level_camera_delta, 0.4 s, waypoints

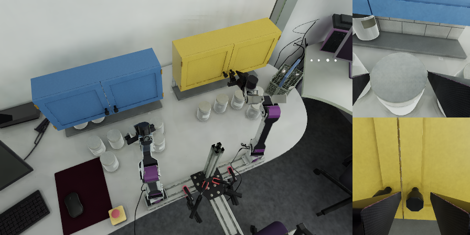R 369 1062 999, -36 13 93, 93 0 36, 46. L -224 1167 643, -43 58 69, 85 0 53, 88. Camera 1273, 1 85 53, 100 -1 0

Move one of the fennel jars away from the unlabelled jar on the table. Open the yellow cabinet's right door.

R497502506499500500457 L496507511501501500460
